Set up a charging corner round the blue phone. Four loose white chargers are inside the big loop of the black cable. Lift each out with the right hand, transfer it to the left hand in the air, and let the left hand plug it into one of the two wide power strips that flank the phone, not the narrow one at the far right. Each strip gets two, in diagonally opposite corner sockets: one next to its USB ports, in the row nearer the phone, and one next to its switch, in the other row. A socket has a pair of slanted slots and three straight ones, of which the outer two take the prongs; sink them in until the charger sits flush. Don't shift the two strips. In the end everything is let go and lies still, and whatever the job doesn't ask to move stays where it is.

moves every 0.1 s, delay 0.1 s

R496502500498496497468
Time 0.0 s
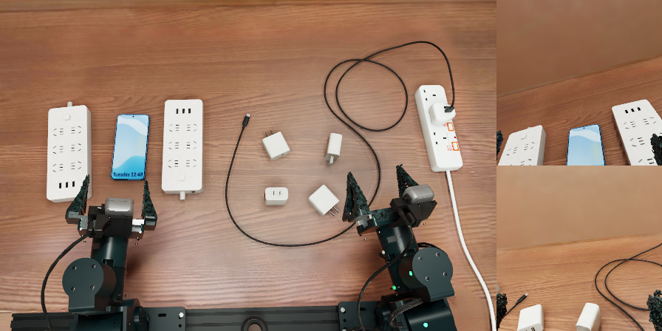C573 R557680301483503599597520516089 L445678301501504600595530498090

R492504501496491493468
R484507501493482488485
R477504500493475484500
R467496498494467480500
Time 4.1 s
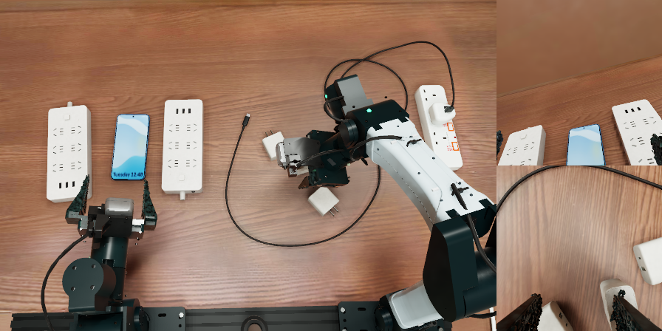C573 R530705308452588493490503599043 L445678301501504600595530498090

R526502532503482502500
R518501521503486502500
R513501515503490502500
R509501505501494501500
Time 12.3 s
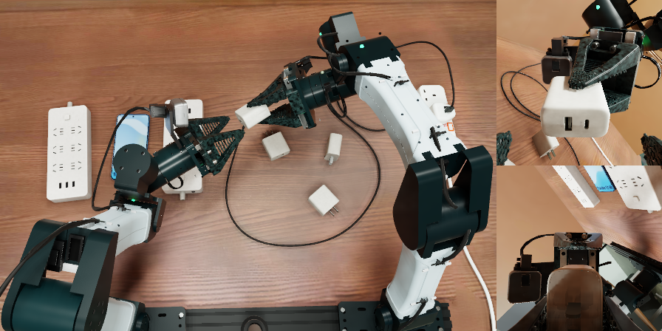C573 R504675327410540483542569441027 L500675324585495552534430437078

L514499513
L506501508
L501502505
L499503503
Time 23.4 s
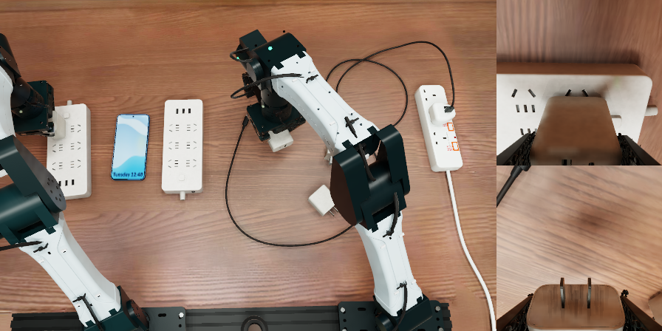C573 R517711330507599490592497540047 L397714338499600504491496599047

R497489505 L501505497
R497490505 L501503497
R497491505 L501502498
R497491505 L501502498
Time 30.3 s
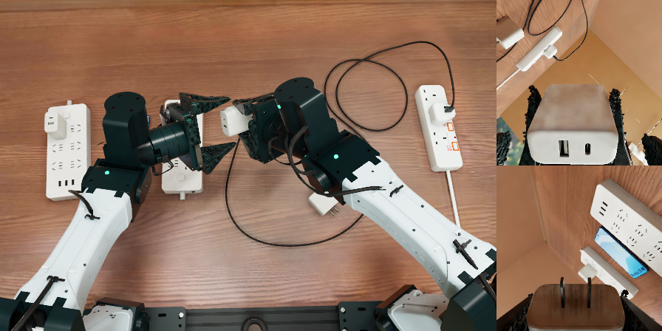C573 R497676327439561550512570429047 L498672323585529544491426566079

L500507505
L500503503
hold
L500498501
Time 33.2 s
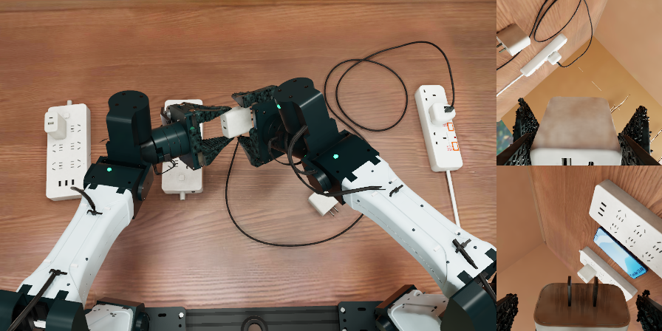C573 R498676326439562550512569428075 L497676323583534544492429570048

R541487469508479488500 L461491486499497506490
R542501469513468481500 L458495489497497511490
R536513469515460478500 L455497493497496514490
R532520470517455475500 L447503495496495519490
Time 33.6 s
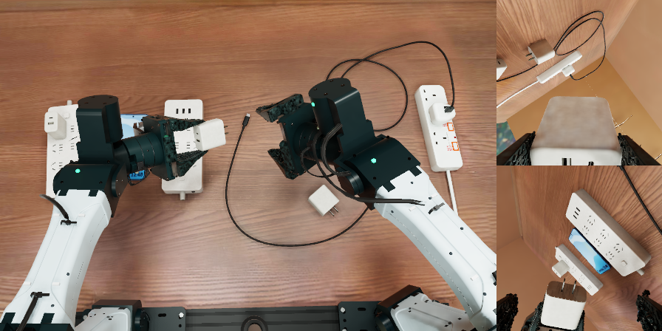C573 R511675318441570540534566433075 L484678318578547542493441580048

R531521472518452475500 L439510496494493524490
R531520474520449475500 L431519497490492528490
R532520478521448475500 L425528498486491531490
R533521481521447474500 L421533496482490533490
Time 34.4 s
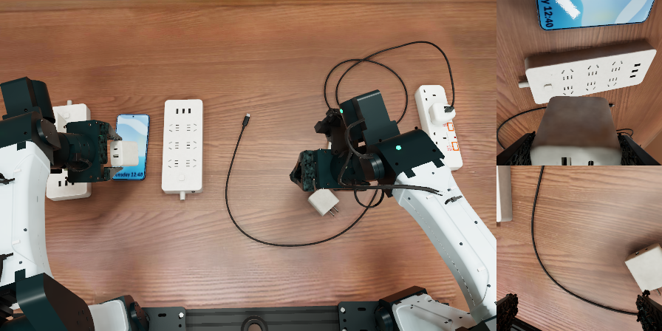C573 R532692300462592513592536515075 L441692313532591525499474596048

R541529479515456471500 L423531488478488530490
R534526483513464477500 L437527491482491523490
R527526488511471481500 L448523495486493518490
R517522492507481488500 L463518497491495512490
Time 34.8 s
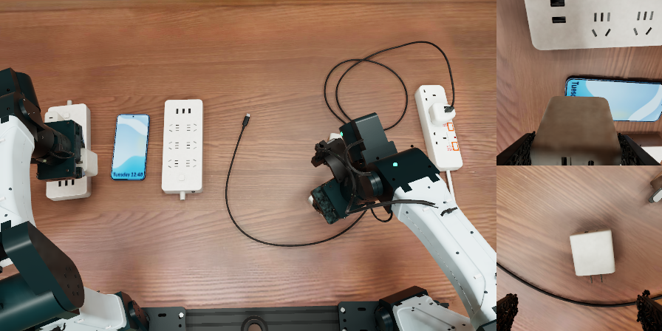C573 R544703294482597514584508553075 L420701312506599508494492600048

R510517493503488492500 L473513498495496508490
R506508496502494496500 L483507498497498505490
R503504496501496498500 L487504498499498503490
R502503495501497498500 L490503498499498502490
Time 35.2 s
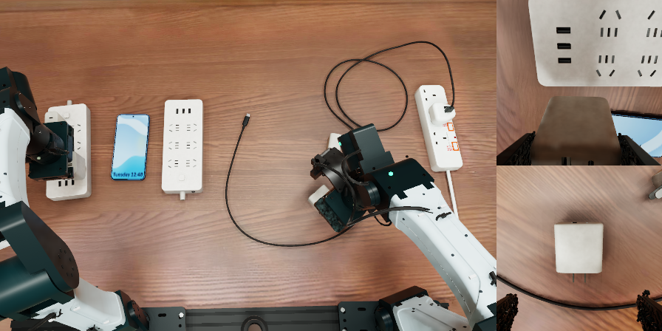C573 R546708294487598515578501563075 L414705312500600502492498600048

R502503495 L491503497499498502490
R502502495 L492503497499498502490
R502501495 L492503497499498502490
R501500496 L494503497
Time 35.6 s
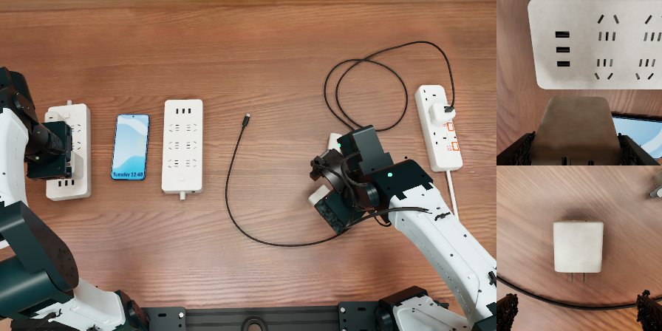C573 R547709293488598515577500564075 L413705312500600503492497600048

R501499498 L497503497
L499503498
L500502498
L500502498
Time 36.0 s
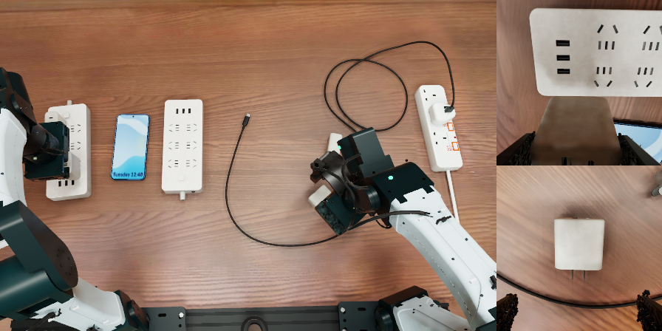C573 R547709293488598516576499565075 L412705312498600502491497600048

L501502498
L501502498
L501502498
L501502498
L501502498
L501502498
L501502498
L501501498
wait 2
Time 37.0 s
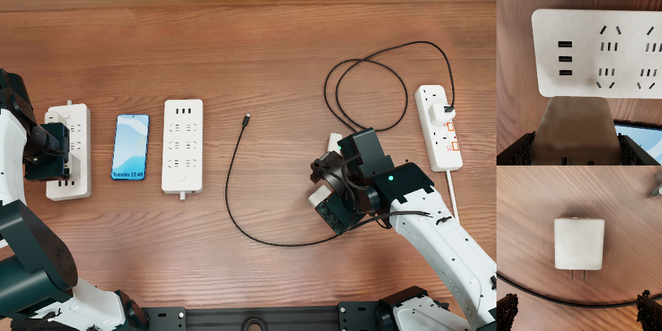C573 R547709292488598516576499565075 L412706311498600502491498600048

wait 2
R500511500500501500500 L498499504501500501490
R501521501500503501500 L496498508502501501490
R500529502 L493498513503501501490
R498532502498502500500 L490498517503501502490
R498533502496502499500 L488498519504502502490
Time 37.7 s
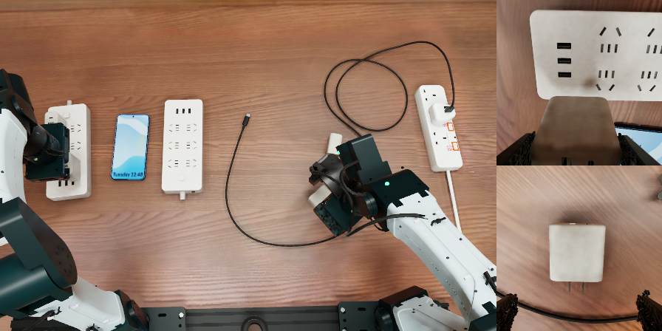C573 R547714293487597519576498565075 L411707312498600501491499600048

R498531501496502499500 L487497521505502502490
R498525501497502499500 L489498516503501502490
R498521500497502499500 L491500513502501501490
R498516499497502500500 L493501511501501501490
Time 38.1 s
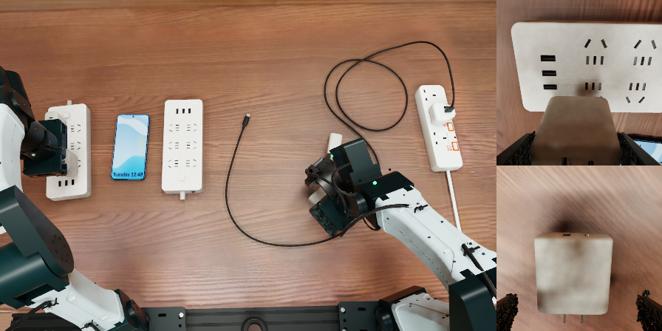C573 R546723295487598518576498564075 L409709315498600502492498600048

R499513499498502500500 L493500510501500501490
R499509499 L494497510
R499507499 L495494510503500501490
R499506499 L495493510503500502490
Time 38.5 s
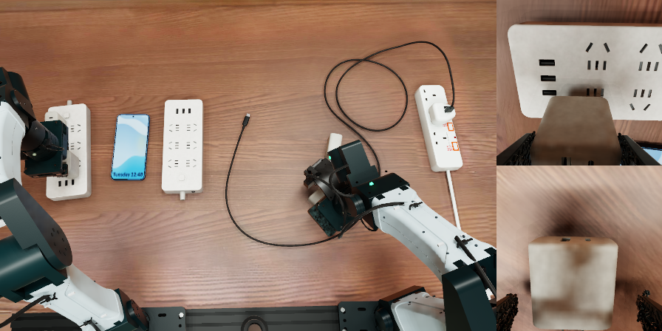C573 R546725295487598518577498564075 L409711315499600500492500600048

R499506499 L495493510503500502490
R499506499 L495493510503500502490
R499506499 L495493510503501502490
R499504499 L496494508
R499502499 L497497505
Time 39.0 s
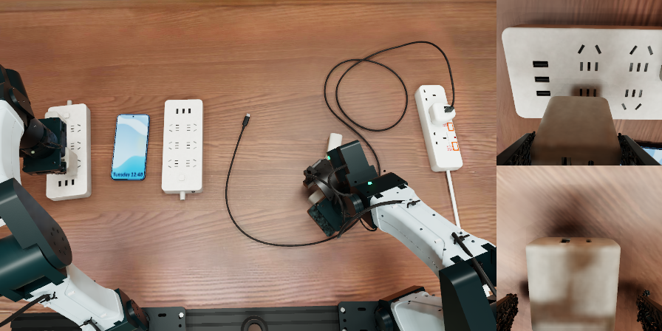C573 R546726294488598517577499564075 L408710316498600501492499600048

L499499502
hold
hold
hold
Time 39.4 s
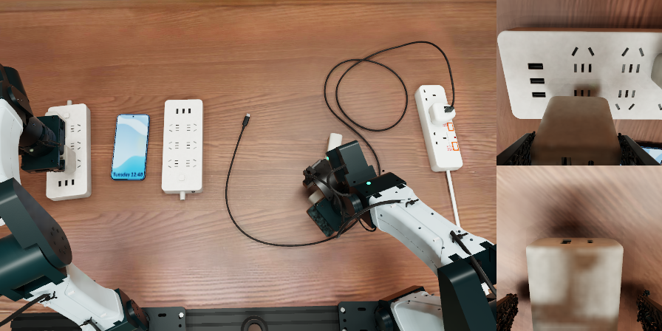C573 R546726294488598516578499563075 L407710317498600502492498600048

R500500500500500500460 L500504500499500499490
R500500500500500500460 L500509499498499498490
R500500500500500500460 L500510499497499498490
R500500500500500500460 L500508498
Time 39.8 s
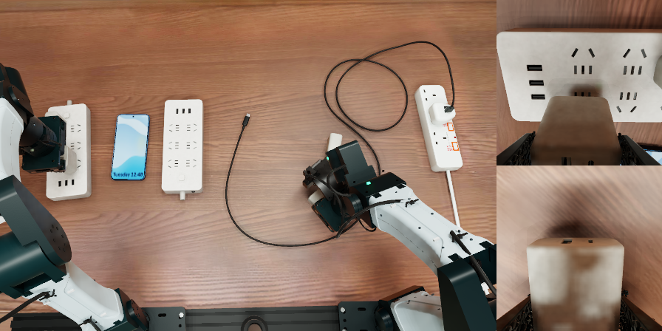C573 R546726294488598516578499563047 L407711317498600501492499600048

R500500500500499500460 L500506499
R500500500500500500460 L500506500
R500490500 L499506502500499499490
R500480500 L499506502
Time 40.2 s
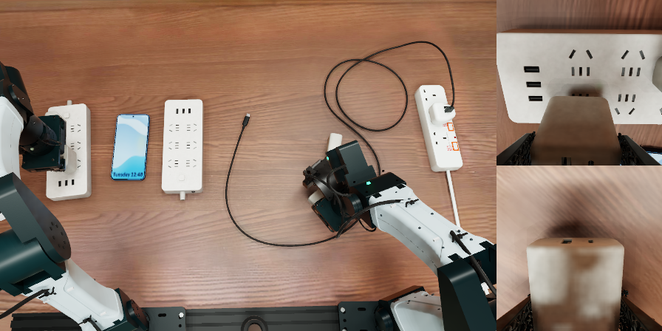C573 R546726294488598516578499563047 L407711318498600501492499600048

R499465503 L499505502
R497451510504499501490 L499503503501500500490
R493447519508499503490 L498503502500499499490
R493451519509500503490 L498505500
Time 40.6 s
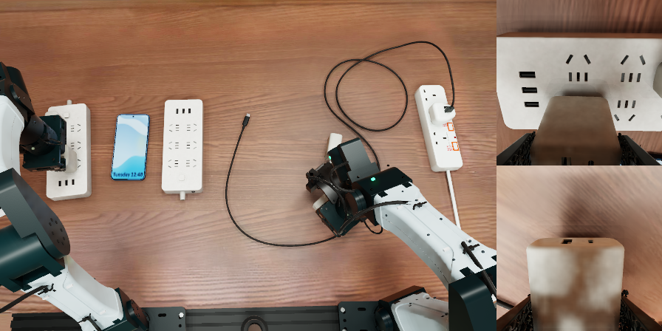C573 R547720290490599509578502563047 L406713318498600500492500600048

R495463514507500502490 L499507498499499498490
R496471512506499502490 L501508497498499498490
R496477512506500502490 L501506497
R496481511506500502490 L501505498
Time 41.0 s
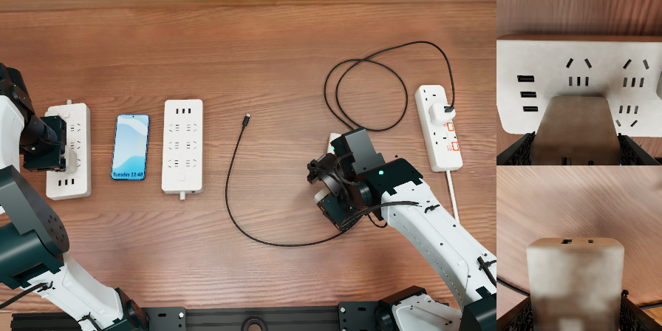C573 R546712292490599511578501563047 L406715318499600499492501600048

R497482511506500502490 L501502498
R497483510506500502490 L501502498
R497483510506500502490 L501501498
R497483510506500502490 L501501498
R497486509505500502490 L501501498
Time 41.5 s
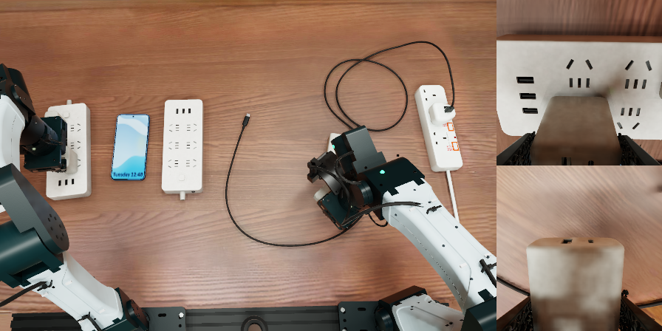C573 R546711293489599513578500563047 L406715318499600499492501600048

R499492505503500501490 L501501498
R500497502 L501501498
L501501498
L501501499
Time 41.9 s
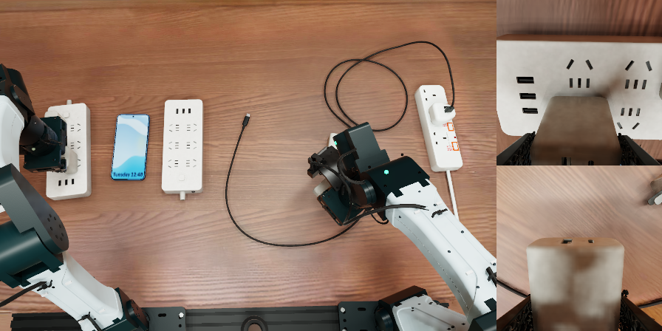C573 R545708294488598516578499563047 L406715318499600499491501600048

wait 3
R496497503504499499490 L500501500500500500527
R491494505509498499490 L500500500500500500527
R484489509515496498490 L500500499499500500523
R480487510519497498490
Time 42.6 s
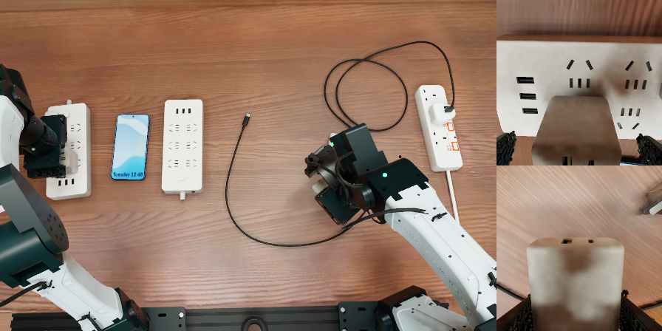C573 R543706296488597522576495565047 L406715318499600499491501600073

R480489509521497496490 L499486503504500502500
R481492508522498495490 L498471504508500504500
R484495507522499493490 L512454506514507500500
R486495508523500493490 L526439507520514497500
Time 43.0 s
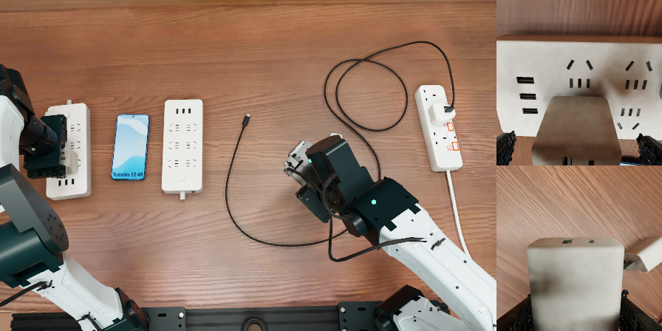C573 R533698302484587547570476567047 L406714319499600500492500600073

R487494510524500492490 L551437505521525488500
R488494511524500492490 L570447501519534481500
R488494511524500491490 L585459500517541476500
R489495511525499490490 L590464500517544474500
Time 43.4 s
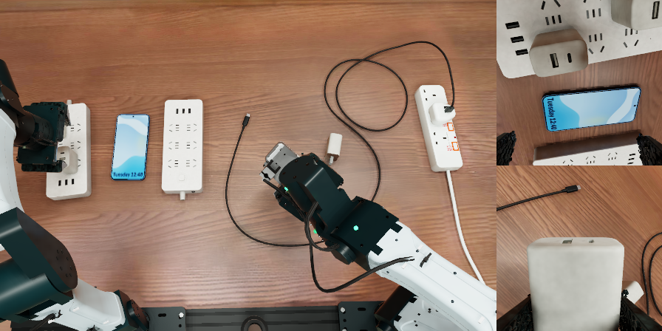C573 R523691307482569570567457560047 L417696320511598518510481598073

R490497510524499489490 L591463498518545473500
R492502509521499487490 L590460498520545472500
R494507508518500485490 L589456500521545471500
R494508507517499485490 L588452502523544471500
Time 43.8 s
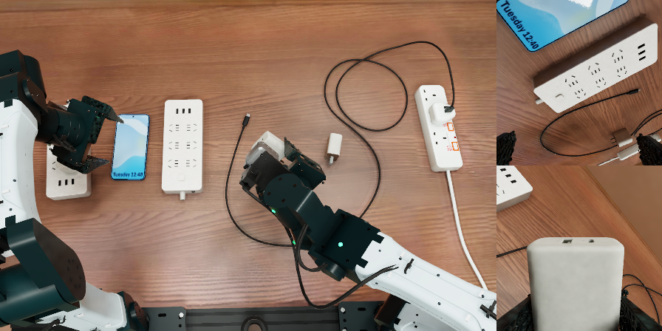C573 R513683312479543588565439545047 L448687318549586514545461581073

R495510505516499486490 L588452504524543470506
R495511504514499486490 L587458502522543470506
R496514503512499486490 L581464501519539472500
R497515502510499486490 L575467501519535473500
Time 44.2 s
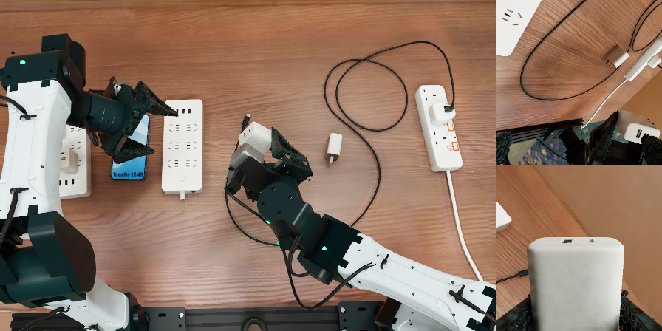C573 R509678316478526594563430534047 L471677318572570502558439554078

R498517500507499487490 L562477499516525479500
R499518499505500488490 L552485498513517484500
R500519498503500489490 L536491497508510489500
R502521497501500490490 L526495496504505492500
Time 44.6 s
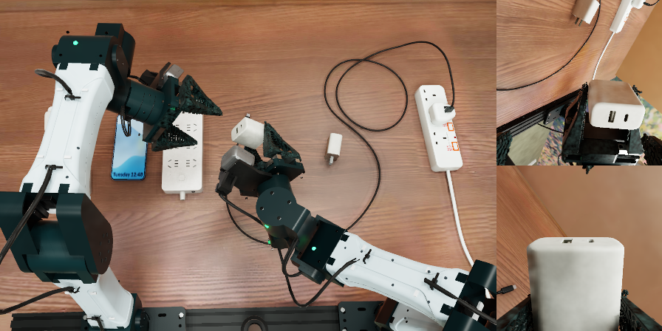C573 R506676317478516596560424526047 L489672318581557489557424530078

R503521496499500492490 L516497496502503494500
R504521496498500493490 L511498494499502496500
R504521496498500494490 L509496493498502496500
R504521496498500495490 L509496493498501496500
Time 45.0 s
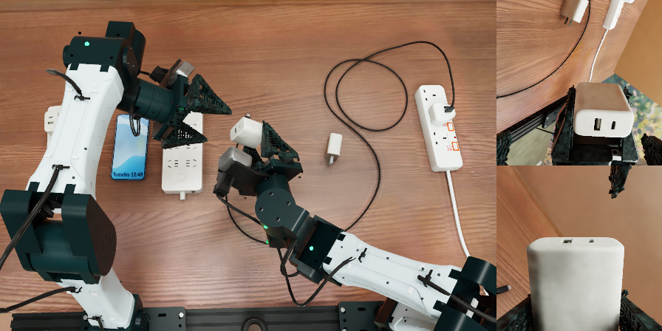C573 R506676318479514597557421524047 L492672319583555490556421525078

R503521496497500495490 L509497494499501496500
R502517496498500496490 L509497494499501497500
R501508498 L507496495
R501504499 L504495497
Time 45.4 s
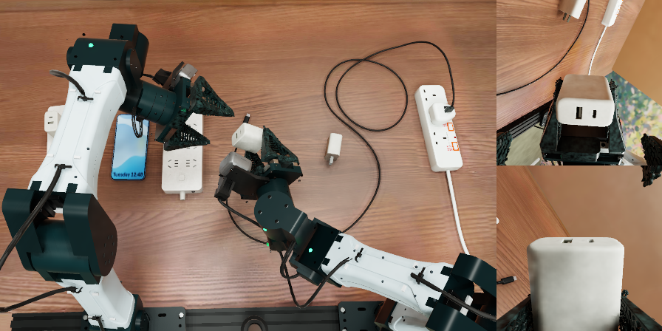C573 R507681317479517596554420526047 L493672317584553488555421526078

L502496498
L501496498
L500496498
L500496498
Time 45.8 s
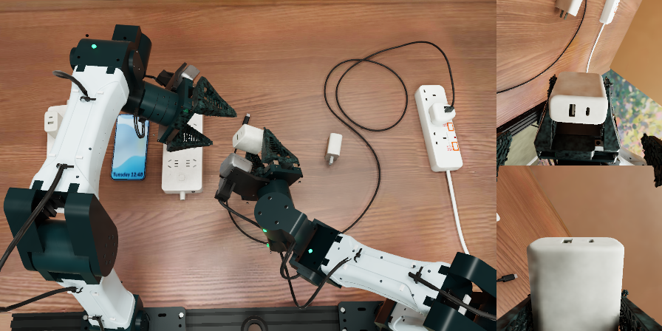C573 R507681317479517596554420526047 L494672317584552488554420527078

L500496499
L500498500
L499499500
hold
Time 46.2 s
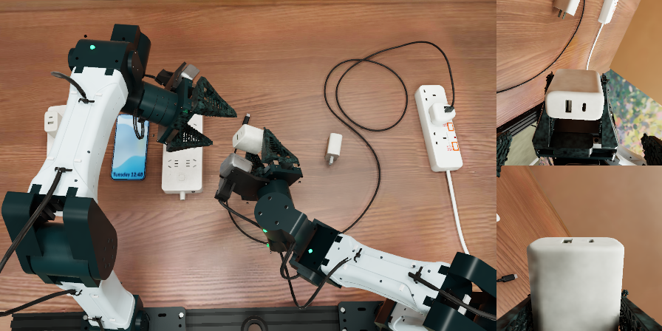C573 R507681317479517596554420526047 L494671317584552488554420526078

hold
L506506500502500500500
L513512500504499500500
L521516497
L524516493
L520514494495498500500
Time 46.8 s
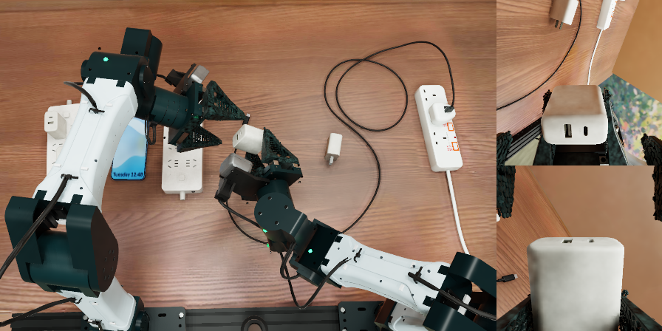C573 R507681317479517596554420526047 L499675318585553492553417519078

L515512495495498501500
L508507497495498501500
L503503498497499501500
hold
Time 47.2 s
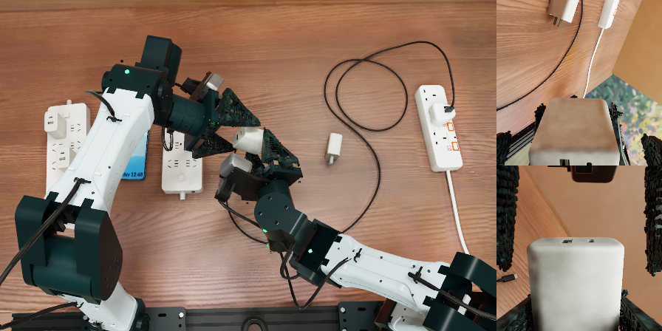C573 R507681317479517596554420526047 L504678316585552491553418522078

hold
hold
hold
L499501500500499501460
L499501500500499501460
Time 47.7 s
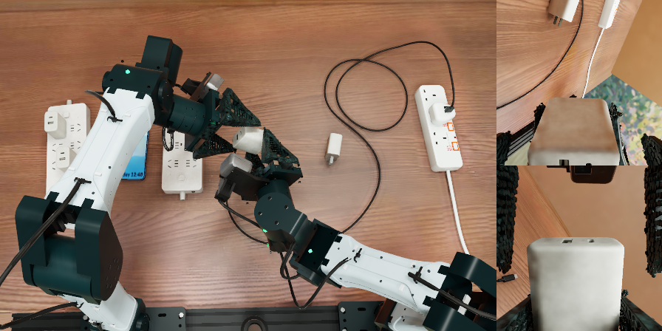C573 R507681317479517596554420526047 L504678316585552491553418523069

L499501500500500501460
L500501500500500500460
L500501500500500500460
L500501500499500500460
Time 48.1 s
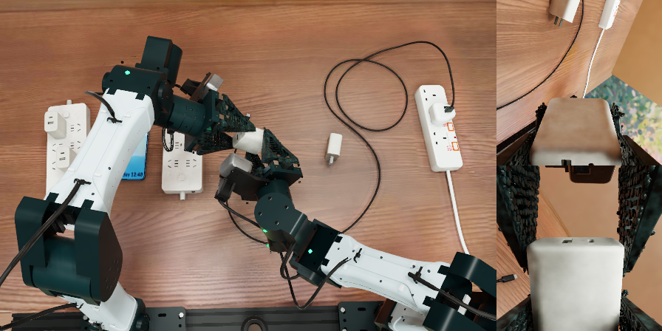C573 R507681317479517596554420525047 L504678316585552491553418523048

R500500500499500499529
R500500500499500499529
R500500500500500500523
R500497500
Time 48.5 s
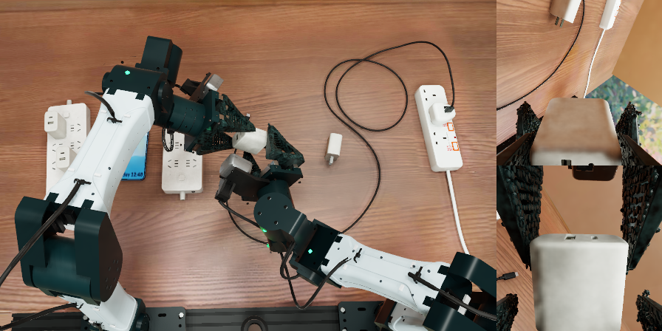C573 R507682316480518596553419526075 L504679316584553491553419523048

R500498500
hold
R503496488 L490494502
R505494476 L480489504500500500490
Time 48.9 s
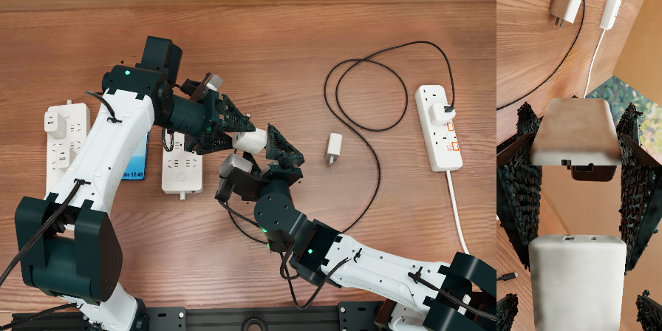C573 R507682316479517596553419526075 L504679315584553490554419524048

R515496473496505504500 L474493509514508505490
R524496478492511509500 L469502517528515509490
R531500490488518516500 L471520517536524515490
R531500499487522523500 L472531516539530519490
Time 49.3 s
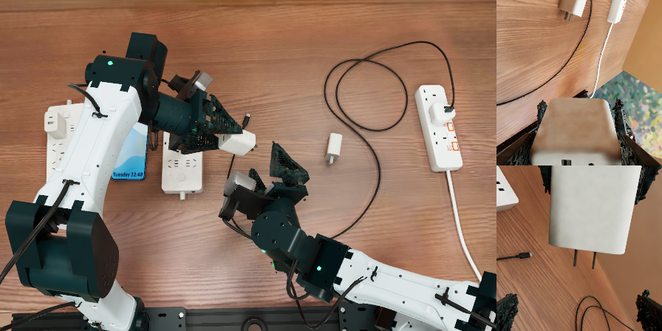C573 R511685307483527595550419532075 L497677315580558489559421512048

R529497508486527529500 L471536515540535522490
R528494514485530534500 L470536515539538523490
R531495519484534537482 L469534516537541524490
R529500520483534538482 L468533516534543525490
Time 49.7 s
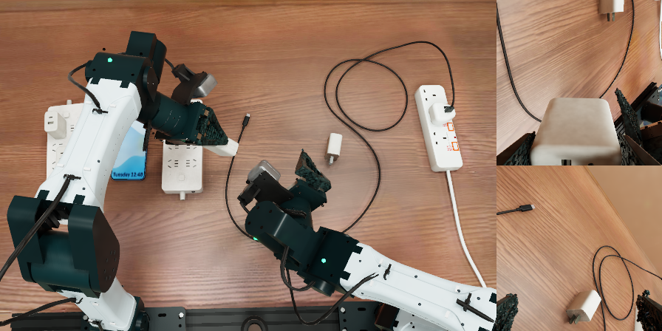C573 R523690307503545589567433532070 L489686316564576490570437465048

R527506520481533538492 L467530517532546525490
R525512519479532536500 L468527518530548526490
R524516517477532534500 L467524519526550527490
R522517516477531533500 L465522519523551528490
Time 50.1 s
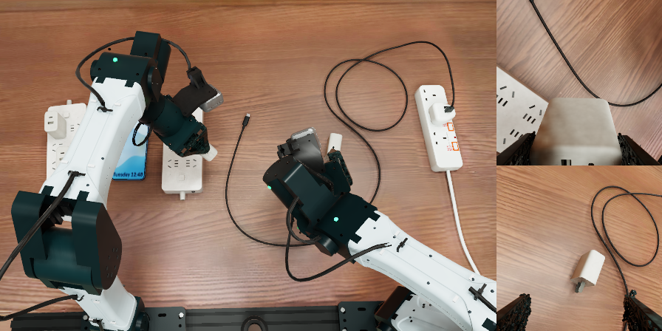C573 R536694312518567572591461514058 L480695319541591493556469423048

R519518515479528531500 L466520521519548527490
R516518514481525529500 L467516522516545525490
R510519511485519523500 L471517524511536521490
R505520509488514519500 L475518527508529517490
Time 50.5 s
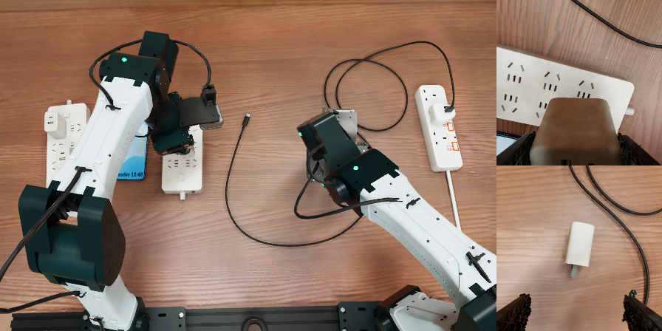C573 R547702317517587546598488487058 L469701323514599498516496401048

R499516505493508512500 L482516526505519512490
R497512505497505508500 L486512523503511508490
R496504506500503505500 L490506518503506505490
R499503503499502503500 L493503515503503503490
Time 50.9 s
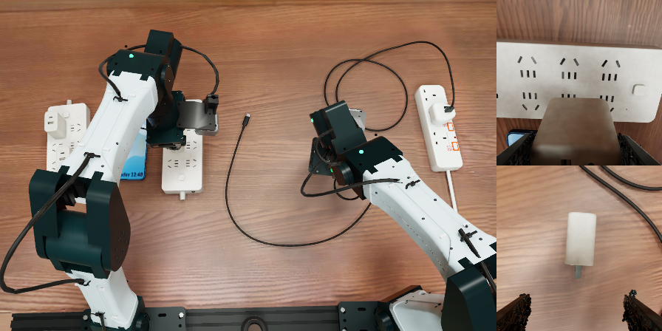C573 R547706317512591540598495482058 L466705327507600498501498400048

R501503502499502502500 L494502513503502502490
R502502502 L495502512502501502490
R502501502 L495502512502501502490
R503502502 L495502511502500502490
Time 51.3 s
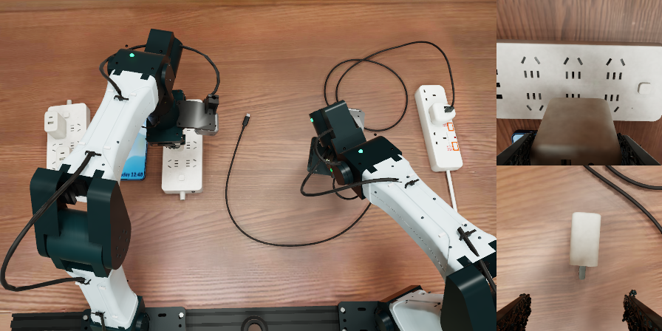C573 R546706317511591540598497482058 L466705328506600499499499400048

R502501502 L495502508
R501501502 L495501505
L497500504
L499500502
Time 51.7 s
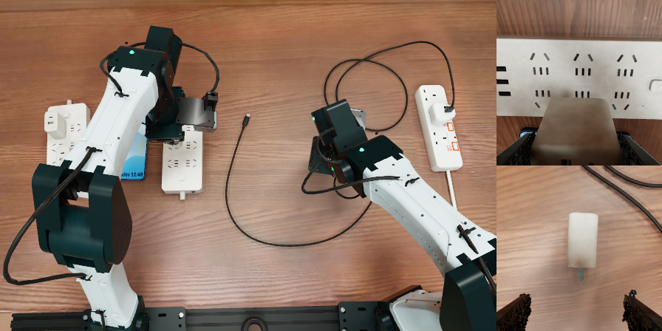C573 R547707318510591539598497481058 L465706330505600500499500400048

hold
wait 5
R502509504500502500500 L500499505501500500490
R505518507500505500500 L501499509503500500490
R506528507499504500500 L500499514504500499490
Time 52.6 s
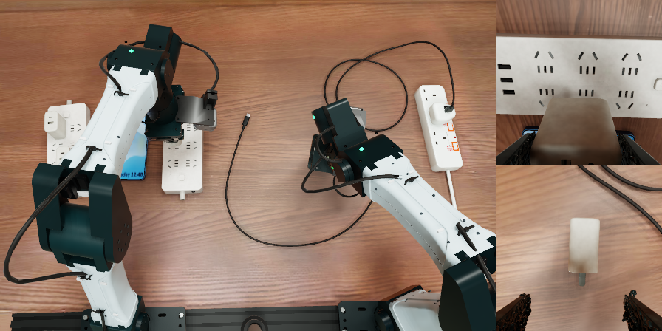C573 R546708320510591541598499479058 L465705331505600502499502400048

R507533505498503499500 L500500515504500499490
R508534500496501498500 L499503514503500500490
R507533498495500498500 L499505512
R506528497496499498500 L498508508
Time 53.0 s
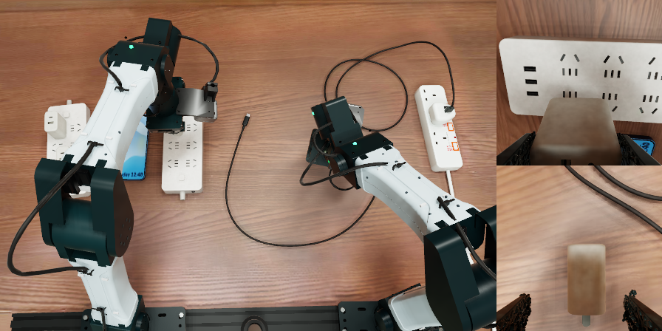C573 R547716325511590542597500475058 L465706336505600506499506400048

R505524496496499498500 L496509506
R505519493496498498500 L496508502499500500490
R504515492497498498500 L497507500498500500490
R503511491497498498500 L498505499
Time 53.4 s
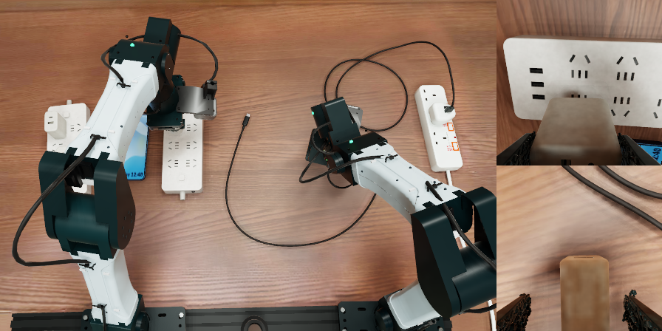C573 R548721327511590541597500474058 L464709338505600506500506400048

R503510490496498498500 L499503499
R503509491496498498500
R503508491497497498500
R503508491497497498500
